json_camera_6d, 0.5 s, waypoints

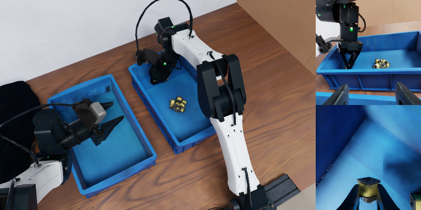R -12 -90 971, -37 48 80, 42 -68 60, 14. L -122 20 752, 78 -46 43, 60 75 -29, 47. Camera 834, 0 -53 -85
{"right": {"position": [-0.012, -0.090, 0.971], "rotation": [-0.829, -0.557, -0.052, 0.420, -0.680, 0.601], "gripper": 0.014}, "left": {"position": [-0.122, 0.020, 0.752], "rotation": [0.194, -0.483, -0.854, 0.598, 0.748, -0.287], "gripper": 0.047}}

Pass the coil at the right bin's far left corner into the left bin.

{"right": {"position": [0.006, -0.093, 0.895], "rotation": [-0.717, -0.691, 0.090, 0.559, -0.493, 0.667], "gripper": 0.009}, "left": {"position": [-0.120, 0.019, 0.754], "rotation": [0.193, -0.487, -0.852, 0.601, 0.745, -0.289], "gripper": 0.046}}
